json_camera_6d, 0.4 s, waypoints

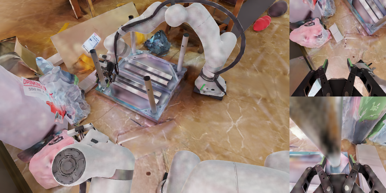R -298 -80 1188, -35 94 0, -90 -33 27, 81. L -190 238 663, -11 30 95, 91 -34 22, 68. Camera 1024, 0 -54 -84
{"right": {"position": [-0.298, -0.080, 1.188], "rotation": [-0.257, -0.092, -0.962, -0.902, -0.334, 0.273], "gripper": 0.081}, "left": {"position": [-0.190, 0.238, 0.663], "rotation": [-0.391, -0.891, 0.230, 0.913, -0.344, 0.218], "gripper": 0.068}}

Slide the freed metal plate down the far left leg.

{"right": {"position": [-0.297, -0.066, 1.202], "rotation": [-0.236, -0.061, -0.970, -0.906, -0.347, 0.243], "gripper": 0.040}, "left": {"position": [-0.190, 0.238, 0.663], "rotation": [-0.391, -0.891, 0.231, 0.913, -0.344, 0.218], "gripper": 0.069}}
